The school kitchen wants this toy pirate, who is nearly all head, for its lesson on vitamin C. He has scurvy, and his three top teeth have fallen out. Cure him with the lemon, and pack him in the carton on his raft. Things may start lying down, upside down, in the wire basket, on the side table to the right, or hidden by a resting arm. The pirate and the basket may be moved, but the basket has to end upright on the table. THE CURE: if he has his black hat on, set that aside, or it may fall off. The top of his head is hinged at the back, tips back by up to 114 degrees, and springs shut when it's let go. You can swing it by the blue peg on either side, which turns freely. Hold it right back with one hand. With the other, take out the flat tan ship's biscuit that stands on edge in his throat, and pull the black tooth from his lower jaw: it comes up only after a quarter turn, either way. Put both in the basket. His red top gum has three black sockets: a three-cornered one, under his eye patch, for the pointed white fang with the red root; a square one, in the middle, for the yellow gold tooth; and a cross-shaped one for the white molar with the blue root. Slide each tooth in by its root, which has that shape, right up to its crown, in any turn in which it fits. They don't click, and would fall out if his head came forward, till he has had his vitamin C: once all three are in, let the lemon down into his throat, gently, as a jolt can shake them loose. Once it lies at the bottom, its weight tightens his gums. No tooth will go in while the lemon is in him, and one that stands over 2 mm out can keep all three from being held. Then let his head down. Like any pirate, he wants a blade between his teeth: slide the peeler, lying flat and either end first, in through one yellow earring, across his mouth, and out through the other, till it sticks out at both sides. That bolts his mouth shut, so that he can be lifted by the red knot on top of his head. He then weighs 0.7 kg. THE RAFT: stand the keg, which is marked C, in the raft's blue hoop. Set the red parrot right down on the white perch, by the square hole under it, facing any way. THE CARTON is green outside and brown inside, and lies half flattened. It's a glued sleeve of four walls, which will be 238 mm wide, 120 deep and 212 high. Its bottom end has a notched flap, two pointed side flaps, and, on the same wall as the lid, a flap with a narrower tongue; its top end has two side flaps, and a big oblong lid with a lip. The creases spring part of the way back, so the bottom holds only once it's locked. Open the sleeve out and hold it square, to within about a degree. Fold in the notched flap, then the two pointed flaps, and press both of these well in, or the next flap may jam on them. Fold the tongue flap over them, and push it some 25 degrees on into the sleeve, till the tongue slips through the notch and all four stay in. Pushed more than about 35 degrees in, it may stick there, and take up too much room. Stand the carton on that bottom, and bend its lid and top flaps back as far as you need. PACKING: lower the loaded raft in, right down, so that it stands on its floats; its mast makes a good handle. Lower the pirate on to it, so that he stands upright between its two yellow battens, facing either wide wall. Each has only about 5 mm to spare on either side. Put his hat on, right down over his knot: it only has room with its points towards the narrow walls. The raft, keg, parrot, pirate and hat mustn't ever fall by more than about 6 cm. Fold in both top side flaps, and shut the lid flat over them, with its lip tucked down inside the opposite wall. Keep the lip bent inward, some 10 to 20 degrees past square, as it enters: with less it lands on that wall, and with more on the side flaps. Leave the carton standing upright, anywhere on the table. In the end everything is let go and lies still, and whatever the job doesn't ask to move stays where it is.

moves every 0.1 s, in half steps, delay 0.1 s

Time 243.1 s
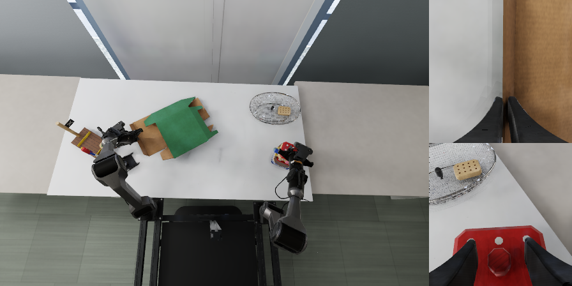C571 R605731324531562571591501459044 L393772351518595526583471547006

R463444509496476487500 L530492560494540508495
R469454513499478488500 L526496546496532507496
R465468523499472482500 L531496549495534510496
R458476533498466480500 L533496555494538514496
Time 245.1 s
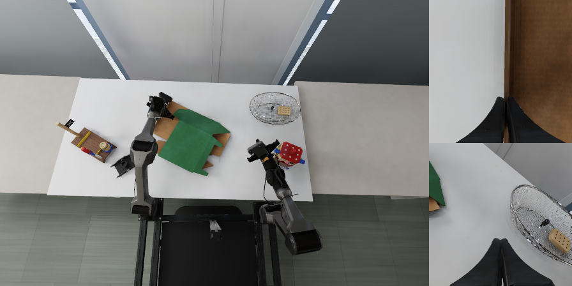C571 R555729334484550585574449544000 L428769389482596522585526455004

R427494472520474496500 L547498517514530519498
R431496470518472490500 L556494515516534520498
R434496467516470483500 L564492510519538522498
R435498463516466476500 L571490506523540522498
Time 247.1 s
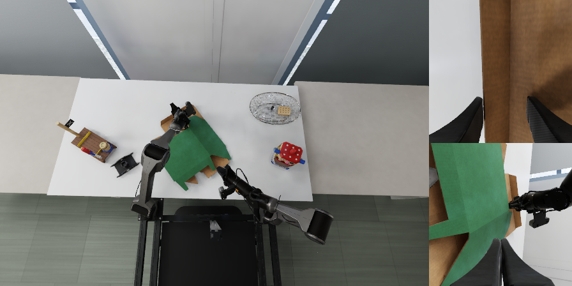C571 R507736299433542561477410537000 L450771390474581553548558434042

R487504483506490492500 L502490501
R490504486507490494500 L501490502
R489502484507490494500 L501490504
R490502486507492496500 L501492504
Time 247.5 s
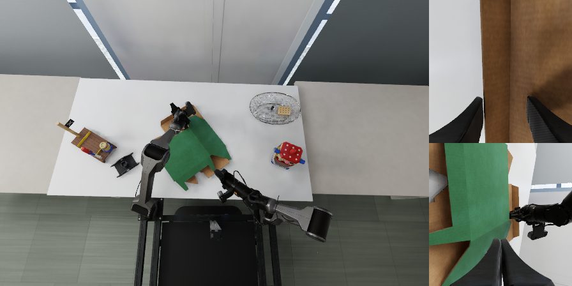C571 R505737296431542558472410532000 L450770390475581553548558434042

R489502484507490494500 L502492501
R490502486505492494500 L502492501
R490504486505492494500 L502492501
R493502490503496497500 L501494502
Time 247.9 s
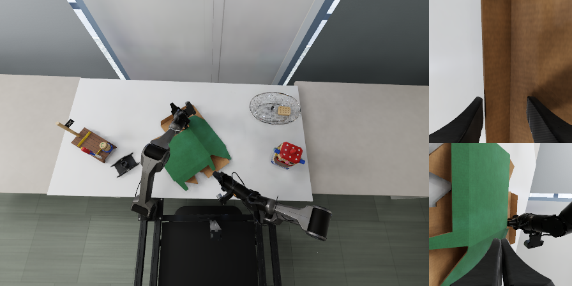C571 R503737294429543556467410527000 L450770390475581553548558435042

R497500497 L502494501
L502494501
L501496502
L501496502
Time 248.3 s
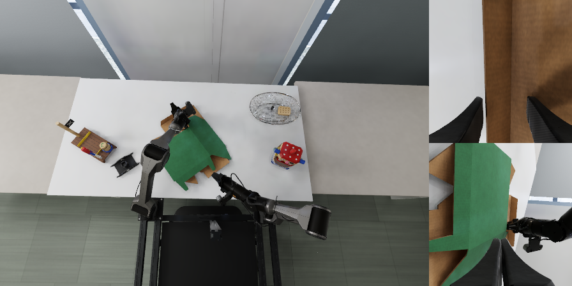C571 R503737293429542556467409526000 L450770390475581553548558435042

L501496502
L501496502
L501496502
L502496501
L502496501
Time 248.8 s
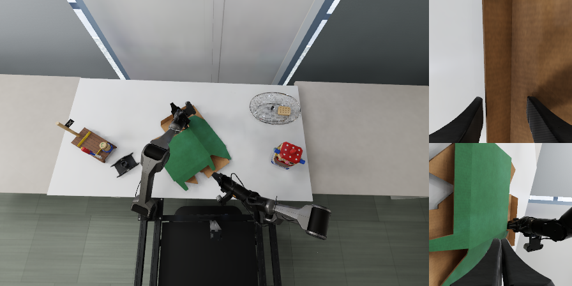C571 R503737293429543556467409526000 L450770390475581553548558435042

L502496501
L501496502
L501496502
L501496502
L499464502
L495432506
L485424490499488488500
L472434475496476478500
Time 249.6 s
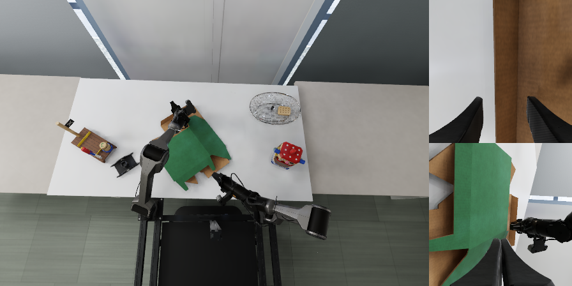C571 R503737293429543556467409526000 L450761390477581554552557436042

L461462459491468471500
L456486450488466468500
L456500444487466469500
L460502443486464467500
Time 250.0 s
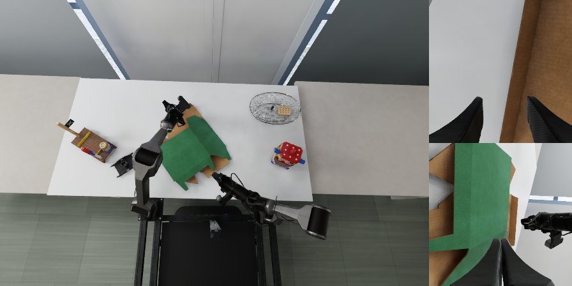C571 R503737293429543556467409526000 L444756383483587546571544445042

L463500444488464466500
L463496446489464464500
L463496446490464465500
L464494448490464465500
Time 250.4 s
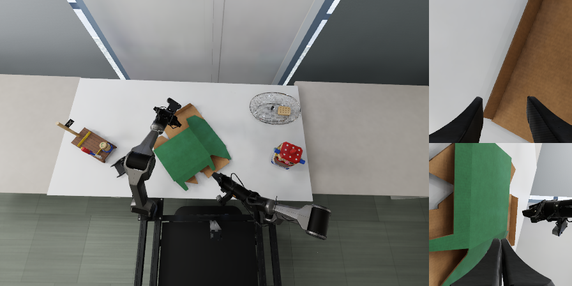C571 R503737293429543556467409526000 L438755374491592539587526458042

L466494449492464465500
L466494449491464463500
L466494449491464463500
L468494449490466465500
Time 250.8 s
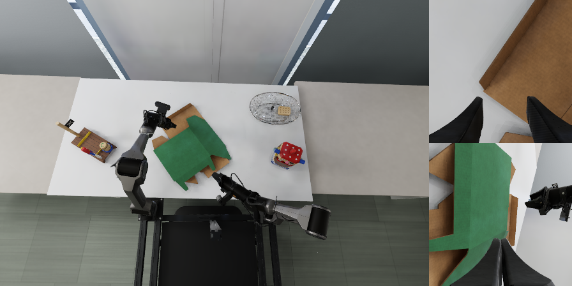C571 R503737293429543556467409526000 L432753366502594535597506477042

L468496449490468465500
L470498446490468465500
L470500446490468465500
L470502446490468465500
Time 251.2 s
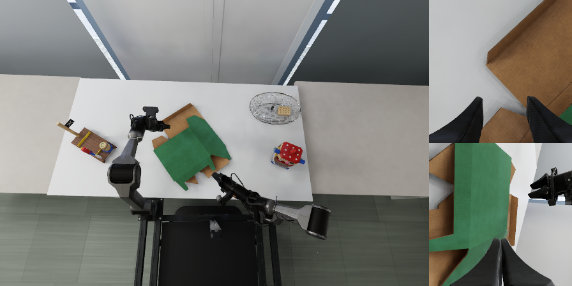C571 R503737293429543556467409526000 L427752358513594533599488497042

L470504446489470464500
L470504446489470464500
L471508446489470464500
L474508447489468464500
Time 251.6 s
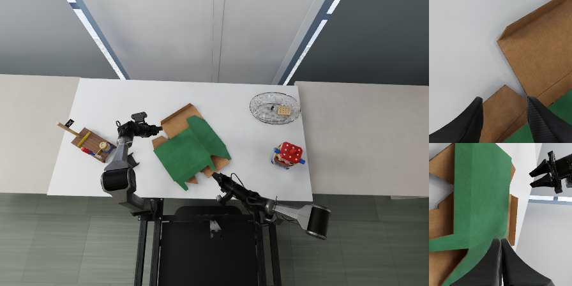C571 R503737293429543556467409526000 L421752351523592532595471514042

L475512451490470465500
L479512456493476469500
L485510463495480475500
L495506475497490482500
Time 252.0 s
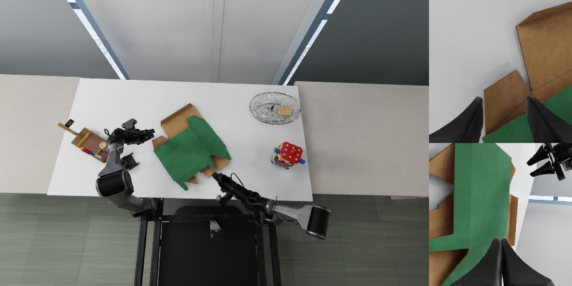C571 R503737293429543556467409526000 L416754345532589534585458530042

L498506480495492485500
L497506482496492487500
L496508480496492487500
L496508480496492487500
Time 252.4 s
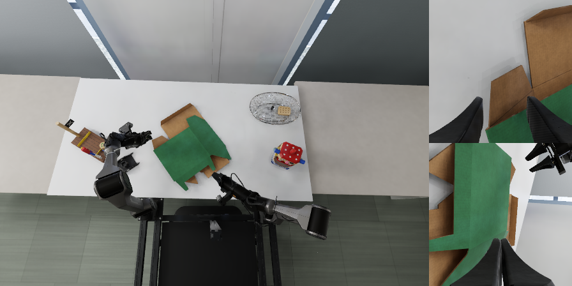C571 R503737293429543556467409526000 L414755342535587535580453536042

L496506480496492487500
L497506482496492487500
L499506484496494487500
L502504487499498490500
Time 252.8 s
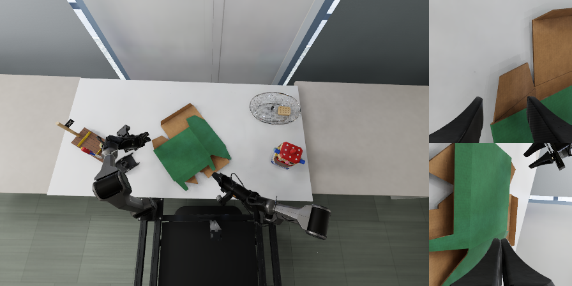C571 R503737293429543556467409526000 L413755340537586535576450541042

L505502490498500492500
L507502494
L507502496
L507502496
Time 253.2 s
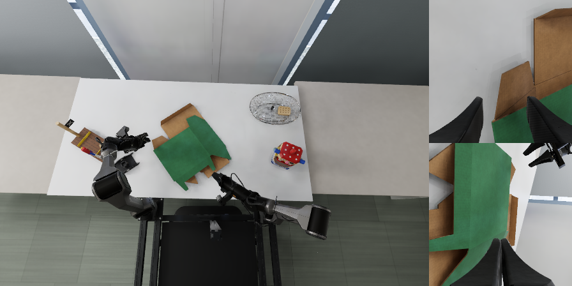C571 R503737293429543556467409526000 L413756339538585535575449541042

L507502496
L505502496
L505502496
L505502496
L503502497
L503502497
L503502497
L503502497
L503502497
L503502497
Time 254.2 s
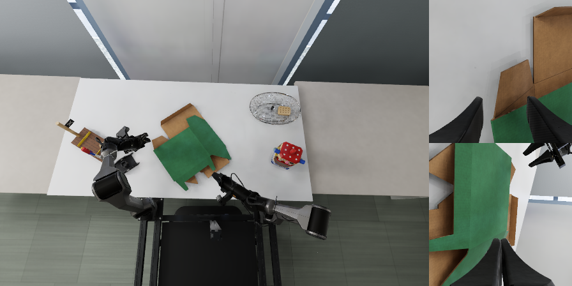C571 R503737293429543556467409526000 L413755339539585535575448541042

hold
hold
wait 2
L514524504500502500500
L525546507501504502500
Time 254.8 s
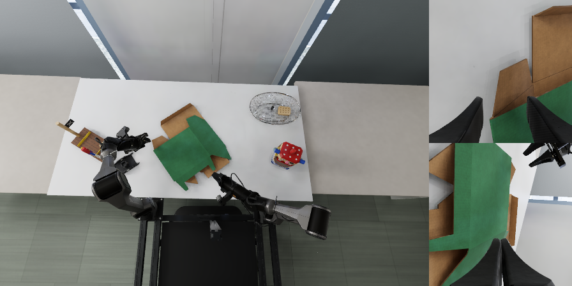C571 R503737293429543556467409526000 L414756339540585535574448541042

L531558512
L534560517504504505500
L529550521
L523542520
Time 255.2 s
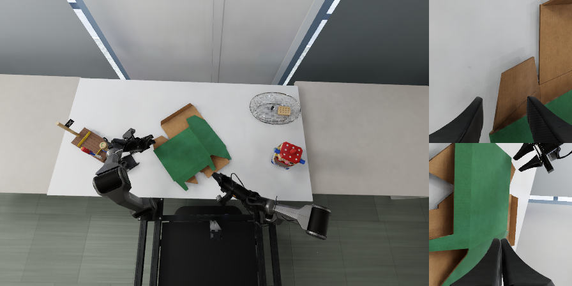C571 R503737293429543556467409526000 L419765340541585534575448540042

L518536520
L518532520
L518524520
L520516517
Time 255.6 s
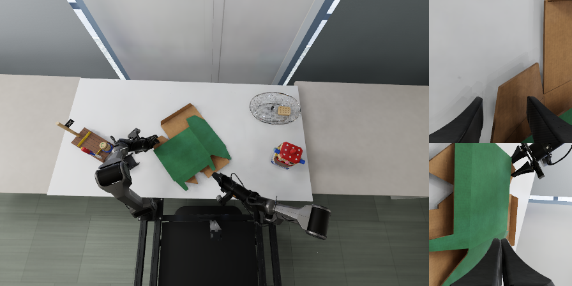C571 R503737293429543556467409526000 L422771343540585534576448540042

L512508513
L505502511
L500500508501500502460
L500500508501500502460
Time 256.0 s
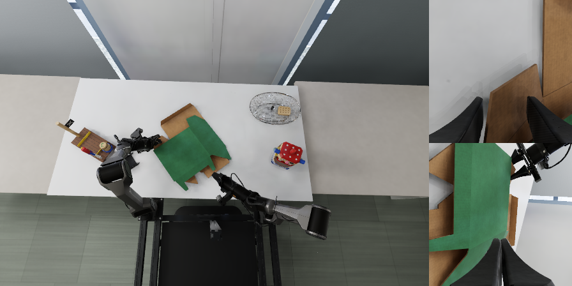C571 R503737293429543556467409526000 L424771344541584534575447540024

L500500508501500502473
L497506503501502504481
L493514498500502508484
L493516498498502509484
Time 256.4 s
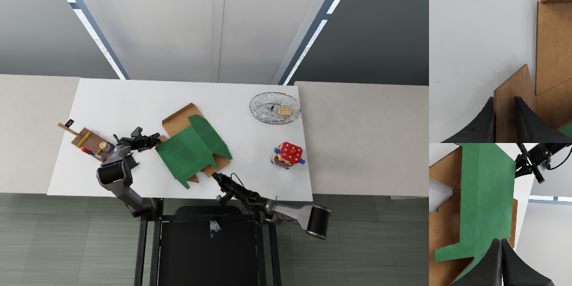C571 R503737293429543556467409526000 L425769345543583536573444540017

L493516496498504509485
L493518496498504509490
L493518496498502509490
L493518496498502509490
L493518496498504509490
L501500502498504509490
L511482509498504509490
L520468517498504509490
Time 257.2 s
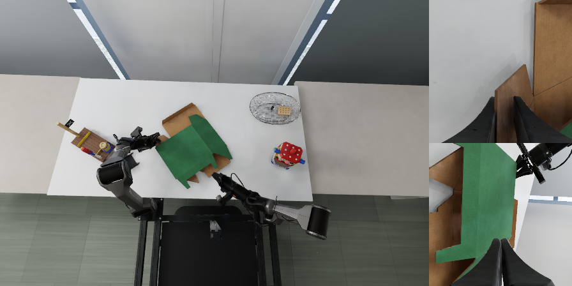C571 R503737293429543556467409526000 L426767346544582536572444541013

L524462518499504511488
L524464518496504516492
L522466518496502520500
L518474518493500531500
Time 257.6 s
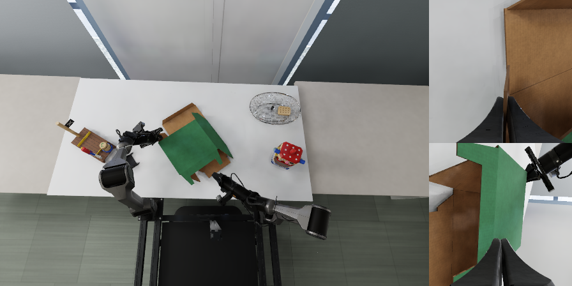C571 R503737293429543556467409526000 L431761349540585534575448542004

L518474524491496540500
L519478528491494547500
L515480531494492550498
L513482536496492551498
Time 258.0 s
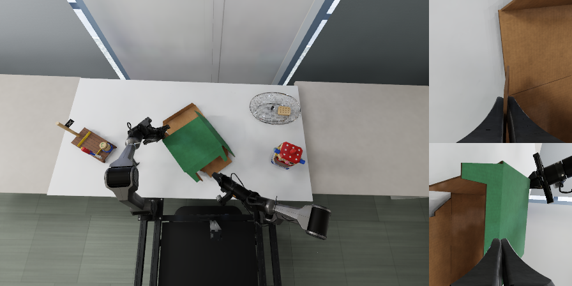C571 R503737293429543556467409526000 L436758351521594526583469545004

L511488538496492551498
L509492537496494551498
L508494533499496546498
L504494528499500538498
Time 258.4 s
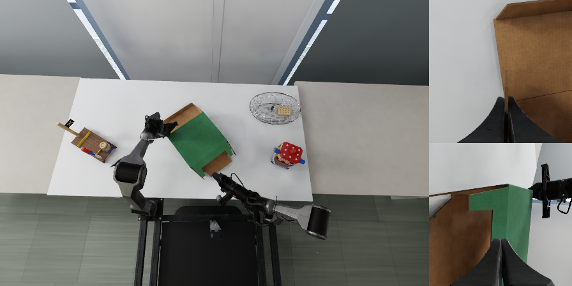C571 R503737293429543556467409526000 L440757354496598521586493550003

L500502523500502529499
L497512520500506527499
L496518516497510526499
L496520516498514521499
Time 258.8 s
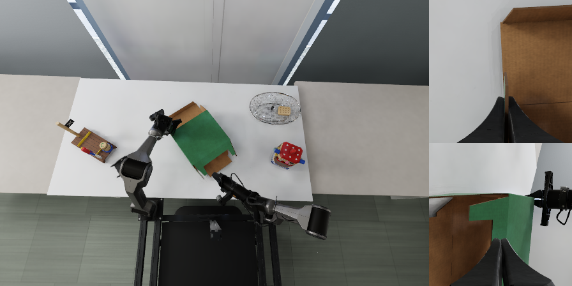C571 R503737293429543556467409526000 L441756357487597520583500555003

L496520516497516520499
L493520512499518517499
L490518509499518517499
L489516505499518517499
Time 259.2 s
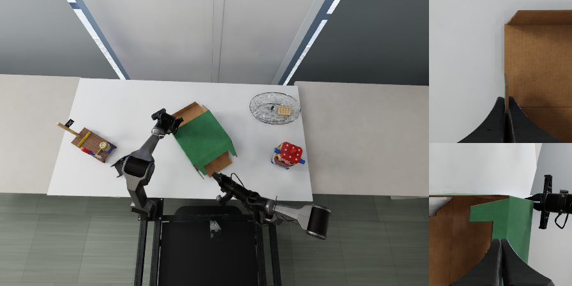C571 R503737293429543556467409526000 L442756358486597519583501556003

L490516507499518517499
L490516507499518517499
L489516505499518517499
L487518506499518517499
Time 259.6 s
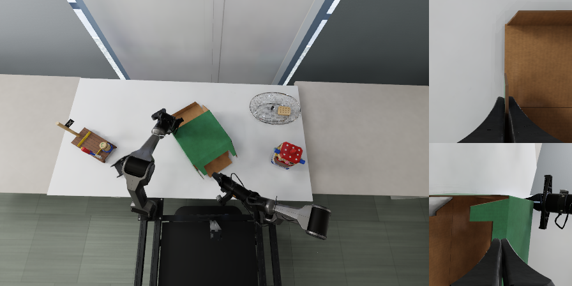C571 R503737293429543556467409526000 L443756358486597519583501556003

L487518506499518517499
L487518506499518517499
L487518506499518517499
L487518506499518517499
L487518506499520517499
L487518506498520515499
L490518507494518521499
L493516511491520526499
L492516509493520525499
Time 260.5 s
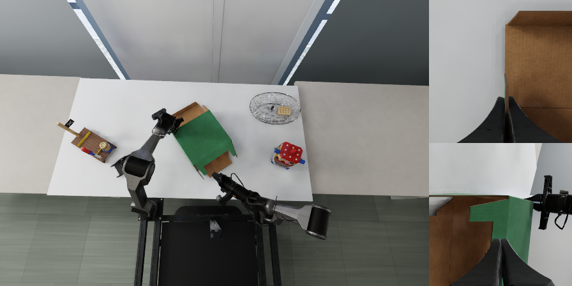C571 R503737293429543556467409526000 L443756359485597518583502556003

L489516505494520523499
L485516505496518520499
L485516505495518518499
L485516505495518518499
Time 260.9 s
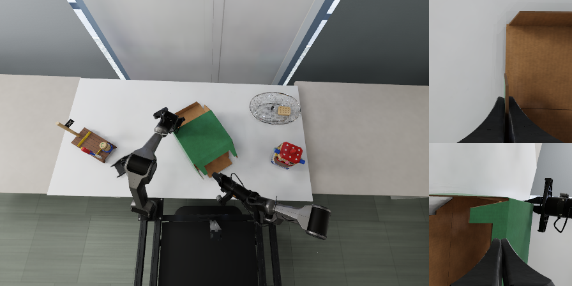C571 R503737293429543556467409526000 L444756359483597518583504556003

L484516503497518518499
L484516503497520518499
L484516503497520518499
L484516503497518518499
L484516503497518518499
L484516503497520518499
L484516503497518518499
L484516503497518518499
R476514509498504499500 L482516501498518515499
R449526519497508497500 L481516499500520513499
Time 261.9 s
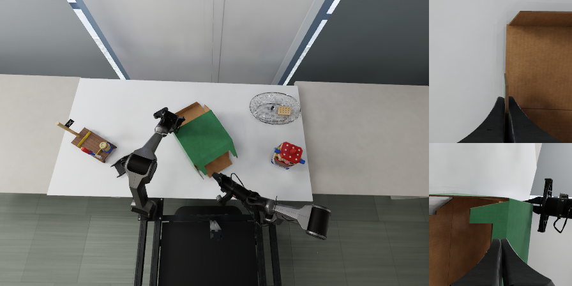C571 R502738294429543556466410527000 L444756359483597517583504556003

R442526521497512497500 L479518498500520513499
R452536527494514495500 L479518500500520513499
R463550530492514494500 L482518501498518513499
R477564528489512491500 L484516503498520515499
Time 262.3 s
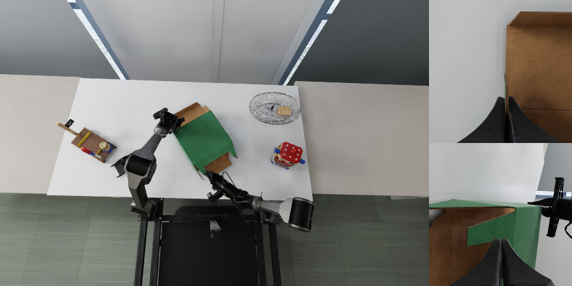C571 R493746298436549559464413533000 L444756359484597518583503556003

R486568523486510489500 L484516503498520515499
R485564527489510491500 L484516501498518515499
R482562532489508491500 L484516501498518515499
R477556542491508492500 L484516503498518515499
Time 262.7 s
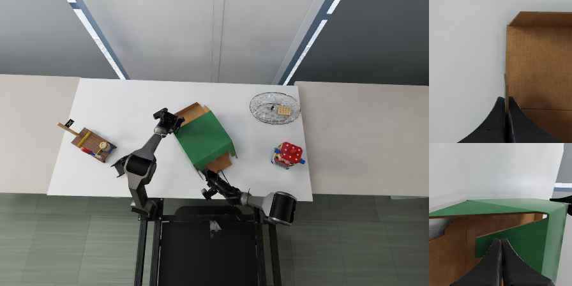C571 R490755302441555560462416539000 L444756359484597518583503556003

R474550547492508494500 L482516503498518515499
R470538553495506497500 L482516501498518515499
R468528555498506499500 L482516501498518515499
R486502525500502500500 L482516501498518515499
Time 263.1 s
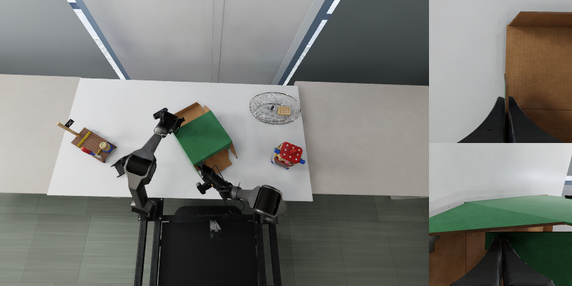C571 R485762310445557561462418542000 L444756359484597518583503556003

R503478495503498503500 L482516503498518515499
R520462463503494503500 L482516503498518515499
R531454443504492505500 L482516501498518515499
R534462440503492503500 L482516503498518515499
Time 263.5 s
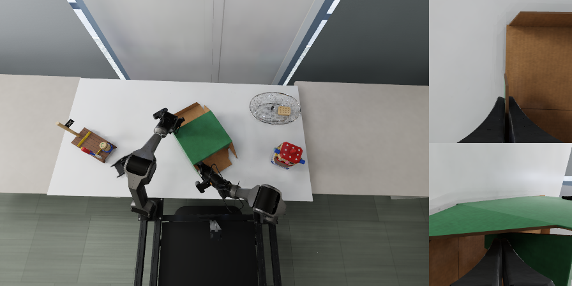C571 R486757307443555561462417540000 L444756359484597518583503556003

R510482436501492502500 L482516503498518515499
R485498434500492500500 L482516503498518515499
R472504435499494498500 L482516501498518515499
R472526448496496495500 L482516501498518515499
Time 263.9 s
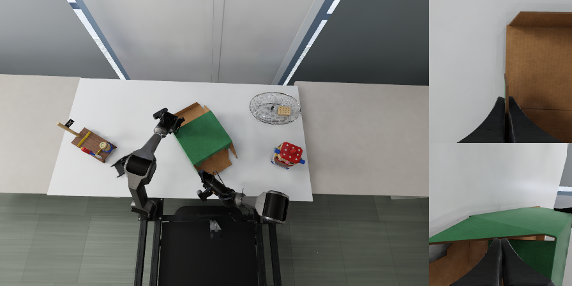C571 R484756294439555557460417538000 L444756359484597518583503556003

R470546461493498492500 L482516503498518515499
R481562485491502490500 L482516503498518515499
R494566500491508490500 L482516503498518515499
R521548521492512494500 L482518503498518515499
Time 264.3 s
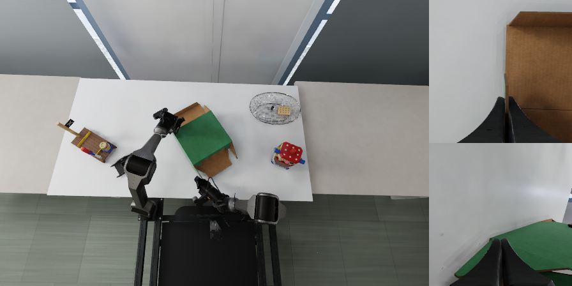C571 R481766291444561555456421542000 L444756359484597518583503556003

R540526536493512496500 L482516503498518515499
R547508555496510499500 L482516503498518515499
R549506561497506497500 L482518503498518515499
R538502564498506499500 L482516503498518515499
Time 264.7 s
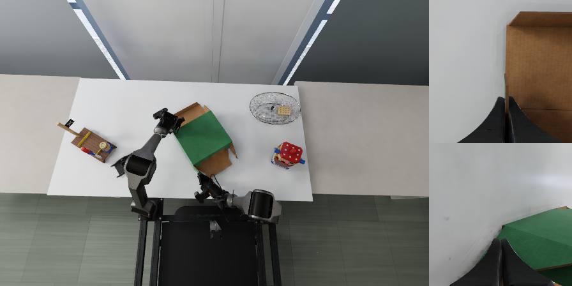C571 R486768299447562558458422546000 L444756359484597518583503556003

R528500565 L482516503498518515499
R511500566500504500500 L482516503498518515499
R496498570501504502500 L482518503498518515499
R482496566504506505500 L482516503498518515499
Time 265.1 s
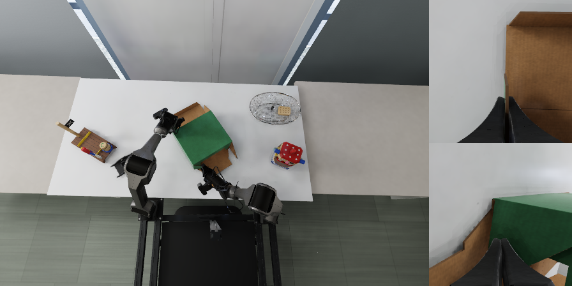C571 R488768309449563558458422547000 L444756359484597518583503556003

R477494563504506507500 L482516503498518513499
R510488528503504503500 L482516503498518513499
R544478500501502502500 L482516503498518513499
R561472482 L484516501498516513499
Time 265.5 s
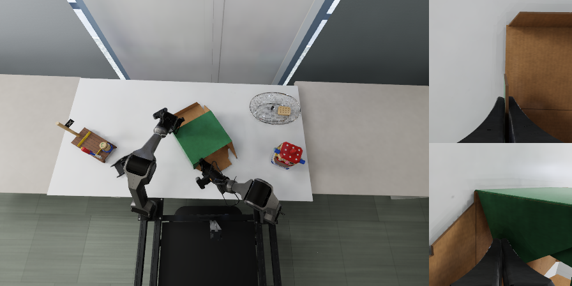C571 R488768315449562560459422547000 L443756359484597519583503556003

R574468474 L484516501498516513499
R576466475 L484516501498516513499
R573468478 L484514501498516513499
R552478485 L485514500498516513499
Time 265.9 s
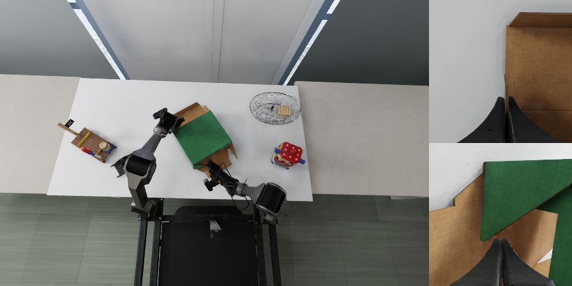C571 R499763311449561561460421547000 L443757359484597519583503555003

R544482487 L485514500498516513499
R543484489500500500500 L485514500498516513499
R543486489 L485514500496516514499
R538490489500500500500 L485514500496516514499
